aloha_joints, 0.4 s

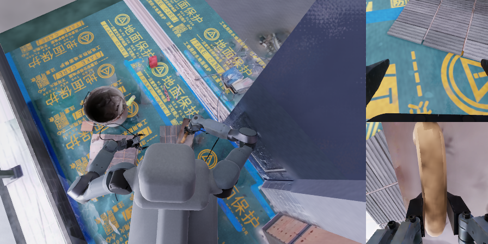R joints -11 55 -65 83 146 -18 48, 367 -62 89, -7 26 -96, -28 -93 -23, 24. L joints 85 -39 -17 -81 -16 -16 47, 290 256 118, 32 -72 -62, -91 -41 0, 101. Camera 11 -36 1519, 31 0 -95, 3 -100 1
[1.480, -0.677, -0.291, -1.414, -0.271, -0.284, 0.815, 1.00, -0.198, 0.965, -1.129, 1.453, 2.548, -0.315, 0.843, 0.24]

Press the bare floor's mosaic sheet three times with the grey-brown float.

[1.480, -0.677, -0.291, -1.414, -0.271, -0.284, 0.815, 1.00, -0.287, 1.030, -0.891, 1.346, 2.665, -0.003, 0.943, 0.00]
